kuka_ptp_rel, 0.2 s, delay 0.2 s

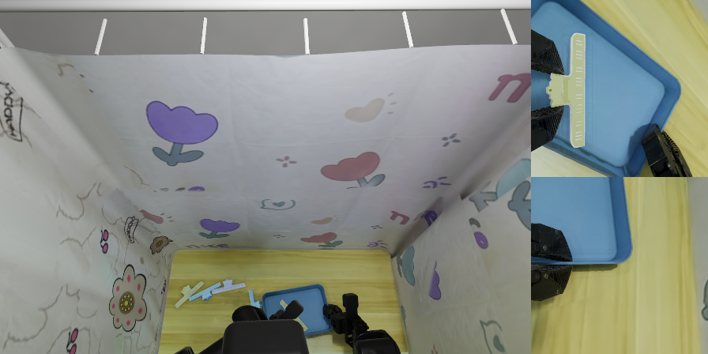R joints 28 -24 3 -101 -27 34 9, 275 -257 23, 51 28 -82, 17 -96 -22, 2. L joints -4 11 -57 -102 27 65 24, 223 -96 52, 28 -32 -91, -74 -67 1, 36. Camera 76 -12 1446, 50 1 -87, 0 -100 -1

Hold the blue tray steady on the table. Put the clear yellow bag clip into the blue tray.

R: GRIP(0.0)
L: PTP_REL {A1 -1.13, A2 0.19, A3 -1.49, A4 2.74, A5 1.57, A6 -2.80, A7 0.57}
L: GRIP(0.0)
